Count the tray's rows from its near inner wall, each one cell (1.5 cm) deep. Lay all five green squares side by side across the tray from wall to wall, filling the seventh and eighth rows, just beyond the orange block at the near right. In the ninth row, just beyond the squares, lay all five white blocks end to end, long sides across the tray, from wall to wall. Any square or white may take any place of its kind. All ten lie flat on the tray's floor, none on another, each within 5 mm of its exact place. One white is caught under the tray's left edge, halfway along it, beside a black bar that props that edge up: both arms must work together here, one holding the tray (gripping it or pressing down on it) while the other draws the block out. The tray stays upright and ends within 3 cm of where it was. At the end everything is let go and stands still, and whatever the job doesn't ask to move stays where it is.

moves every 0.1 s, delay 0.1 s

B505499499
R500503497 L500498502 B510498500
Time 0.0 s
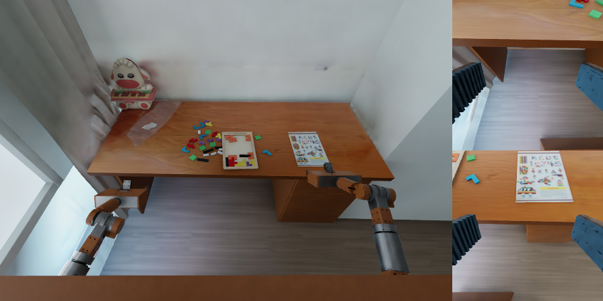C549 R598688386500569572600501500088e602649255 L403699373501568573600500499088e395651240 E500548

R500503497 L501498502 B515497500
R500502498 L500498501 B518496501
B518496501
B518496501
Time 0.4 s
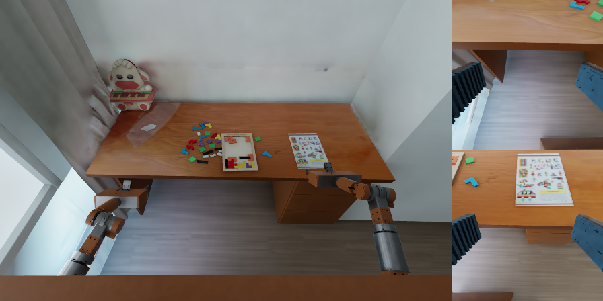C549 R599691383500569572600501499088e602651252 L404701372501568573600500498088e396653239 E500548

B518496501
B518496501
B518496501
B518496501
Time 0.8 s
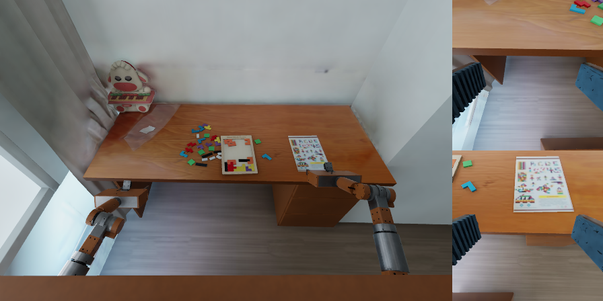C550 R598692378499569572600501500088e602653247 L402703364500568573600500499088e396655231 E500548

B518496501
B519496501
B519496501
B519496501
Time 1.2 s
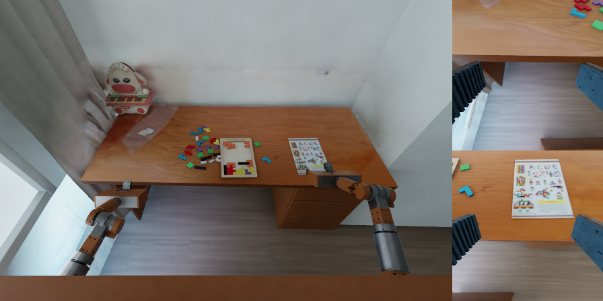C549 R601692382500569572600501500088e605652250 L406702369501568573600500499088e399654236 E500548

B518496501
B518496501
B518496501
B518496501
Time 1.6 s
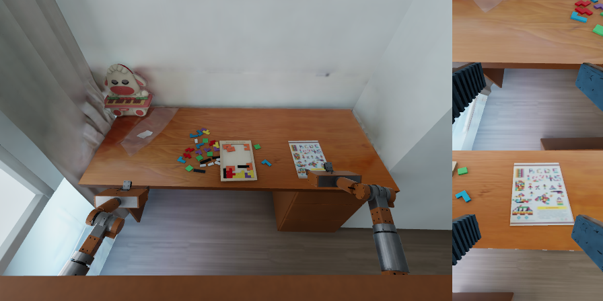C549 R597691385499569572600501501088e603651254 L402701369500568573600500500088e397653236 E500548

B518496501
B518496501
B518496501
B519495501
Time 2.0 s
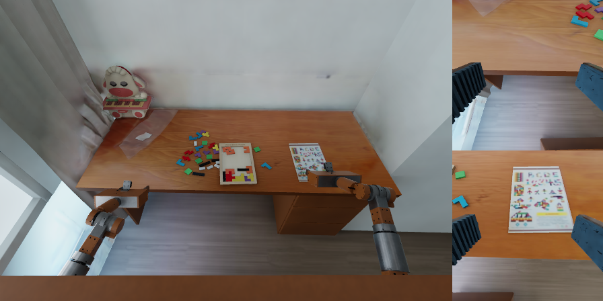C549 R598693383499569572600501500088e602654251 L403703369501568573600500499088e396656236 E500548

B519495501
B519495501
B518496502
B518496502
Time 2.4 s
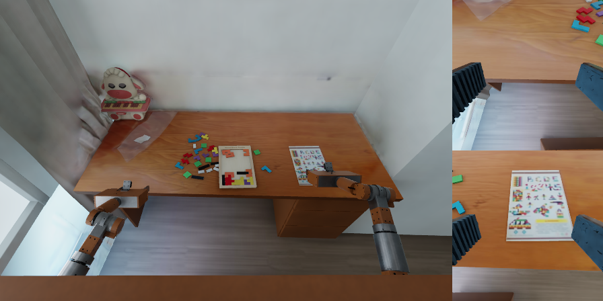C549 R602690386500569572600501499088e605650254 L407700373501568573600500498088e399652240 E500548

B518496501
B518496501
B518496501
B518496501
